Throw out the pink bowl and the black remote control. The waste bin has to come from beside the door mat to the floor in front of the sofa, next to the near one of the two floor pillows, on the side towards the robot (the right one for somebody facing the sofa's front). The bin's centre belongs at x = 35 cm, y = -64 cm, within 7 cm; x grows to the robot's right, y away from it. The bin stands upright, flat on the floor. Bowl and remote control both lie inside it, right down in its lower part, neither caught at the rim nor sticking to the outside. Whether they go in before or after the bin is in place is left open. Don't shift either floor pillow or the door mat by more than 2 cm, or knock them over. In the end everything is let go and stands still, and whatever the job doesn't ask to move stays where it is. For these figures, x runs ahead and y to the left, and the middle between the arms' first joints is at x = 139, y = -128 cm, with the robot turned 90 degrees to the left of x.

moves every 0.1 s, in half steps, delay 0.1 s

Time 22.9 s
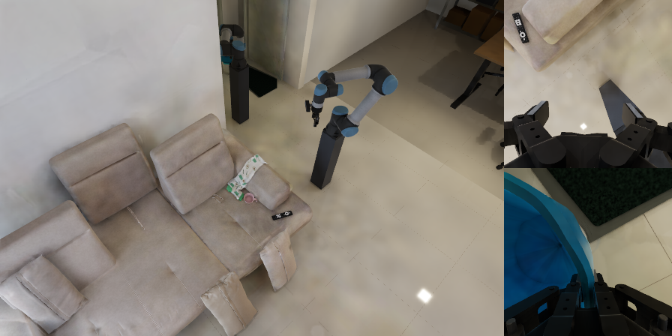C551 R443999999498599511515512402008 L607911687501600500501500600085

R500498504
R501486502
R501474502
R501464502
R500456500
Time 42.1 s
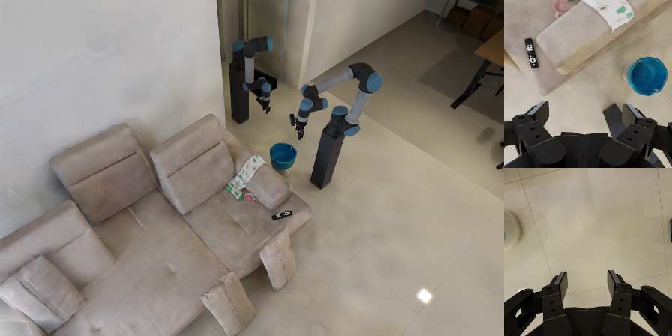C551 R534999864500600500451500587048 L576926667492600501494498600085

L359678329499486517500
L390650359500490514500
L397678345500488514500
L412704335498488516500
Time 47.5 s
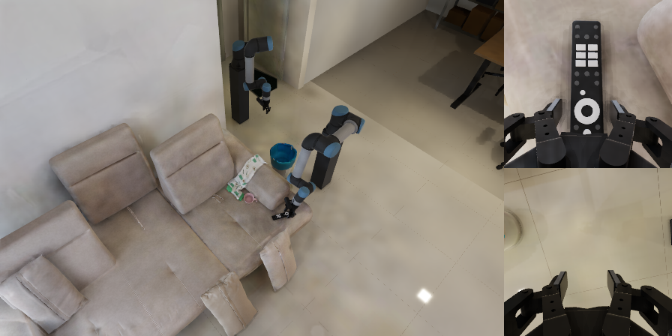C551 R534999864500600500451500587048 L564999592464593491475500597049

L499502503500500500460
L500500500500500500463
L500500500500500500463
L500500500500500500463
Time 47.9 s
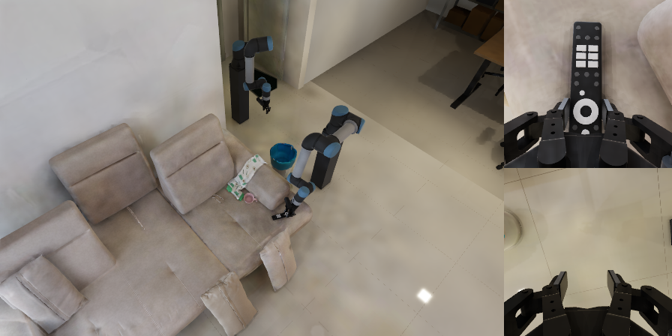C551 R534999864500600500451500587048 L564999592464593490475500597037

hold
L502488499
L503476501
L503464501
L502454499
L501446497
L502442496
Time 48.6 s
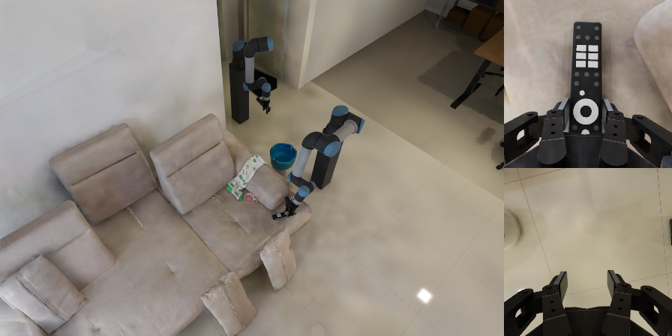C551 R534999864500600500451500587048 L564999593464593491475500597037

L502448496
L501448494
L501446494
L501444494
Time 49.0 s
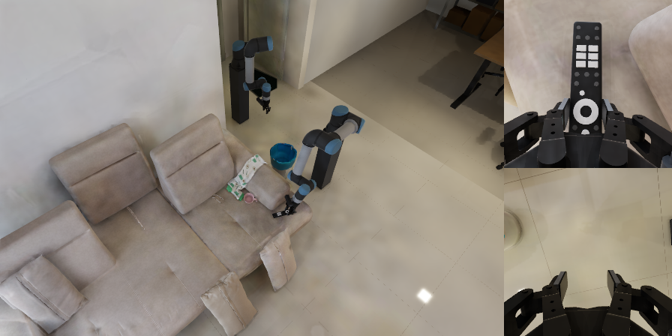C551 R534999864500600500451500587048 L564999593464593491475500597037

L501440494
L504440495
L504438495
L504446495
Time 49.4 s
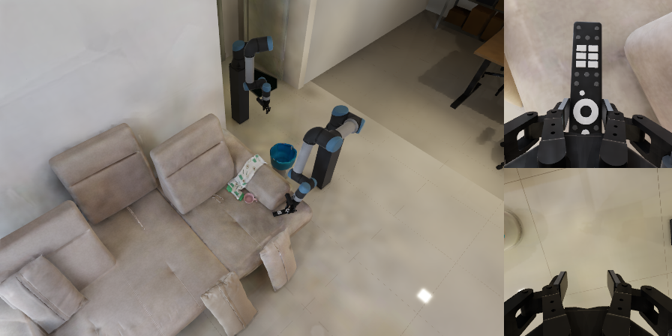C551 R534999864500600500451500587048 L564999593464593491475500597037

L504446495
L504446495
L506444494
L506442494
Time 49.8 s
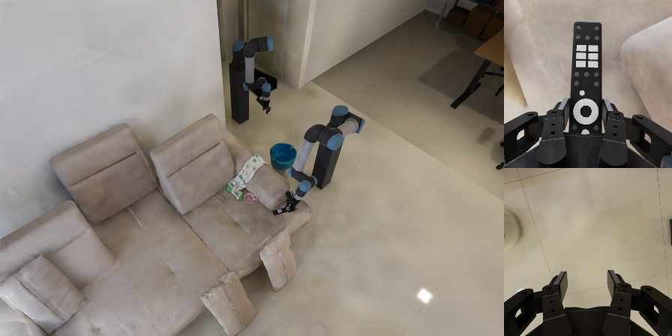C551 R534999864500600500451500587048 L565999593464593491475500597037

L506440494
L506438494
L505446492
L505458492
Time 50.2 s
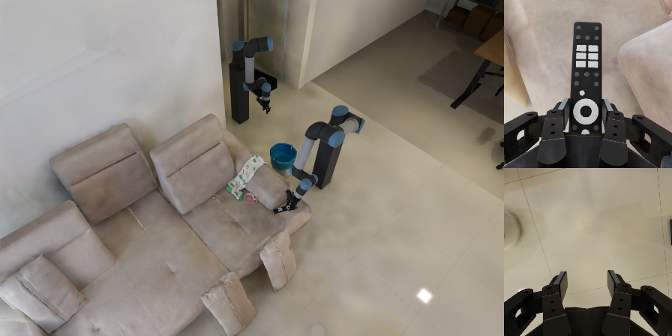C551 R534999864500600500451500587048 L565999593464593491475500597037

L503470493
L503480493
L503484493
L504488495
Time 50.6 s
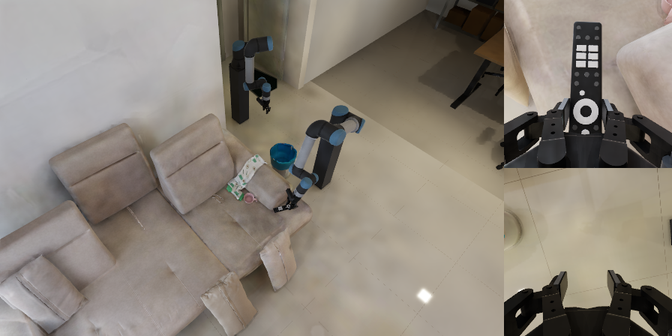C551 R534999864500600500451500587048 L565999593464593491475500597037

L502492496
L501496497
hold
hold
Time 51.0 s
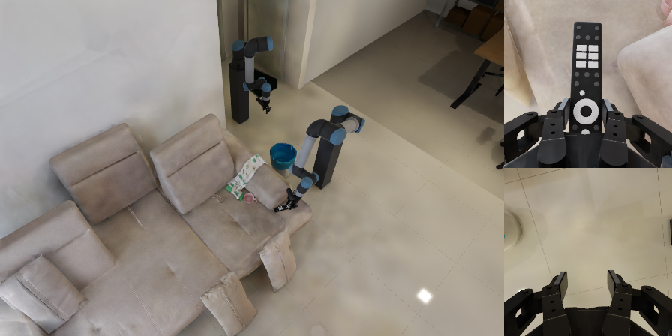C551 R534999864500600500451500587048 L566999592463593490475500597037

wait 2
L496494512500502500490
L486472545501510497490
L473438594500522493490
L464398654501538490490
L465364715499552487490
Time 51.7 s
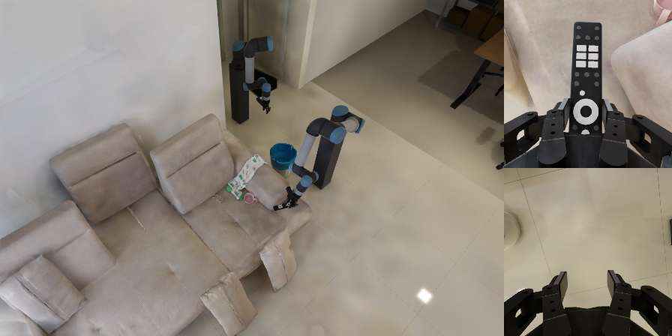C551 R534999864500600500451500587048 L564999597464593492478500598037

L475386686500544488490
L491372722499552487490
L517368751499558487490
L521394706500548488490
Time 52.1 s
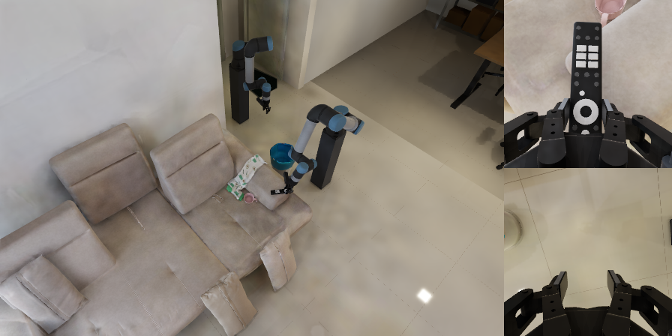C551 R534999864500600500451500587048 L561999620468595498498501600037

L547390734499554487490
L575394745499558487490
L567420695498546489490
L589424700498550489490
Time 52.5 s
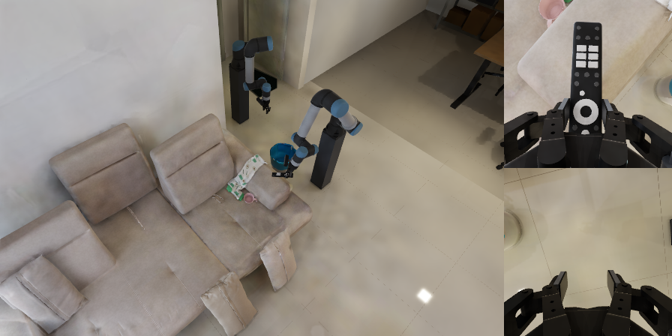C551 R534999864500600500451500587048 L566999652474596505523501597037

L601436685498548489490
L605446670498546489490
L591460637499538491490
L567474592500526493490
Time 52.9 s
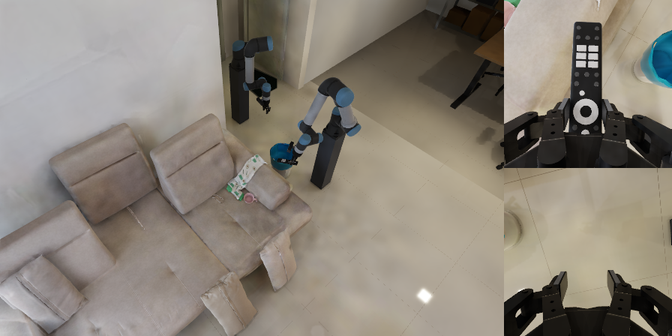C551 R534999864500600500451500587048 L576998671478597508539501592037

L540486555500516496490
L523494528501508497490
L511498514
L505500508
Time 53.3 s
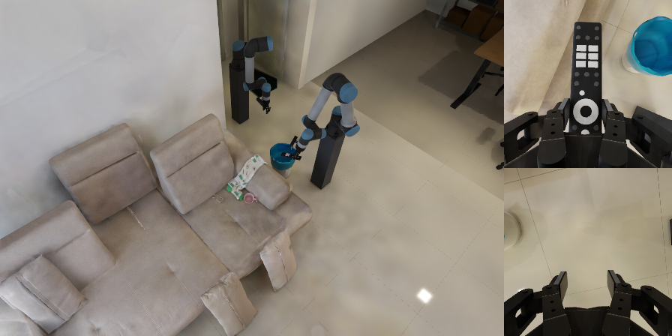C551 R534999864500600500451500587048 L582995679481598510546500589037

L503500505
L502500503
hold
hold
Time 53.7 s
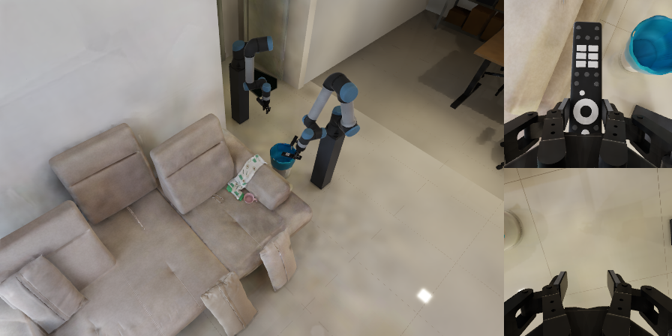C551 R534999864500600500451500587048 L583995680482598510547499588037

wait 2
L493504504
L483516521501498497490
L466534543501498494490
L449558576502496489490
L433582610505494485490
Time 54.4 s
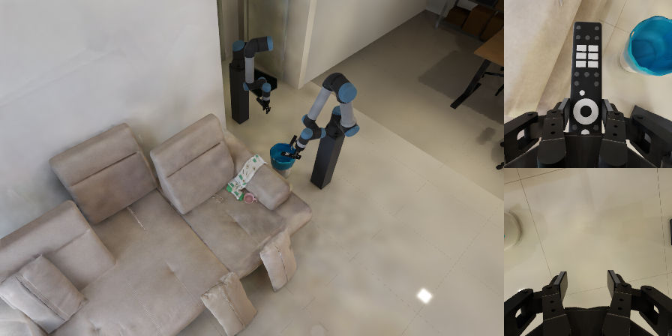C551 R534999864500600500451500587048 L581997682483598511547499588037

L423606643504492481490
L422628674503490479490
L431646702501490476490
L451618663500492481490
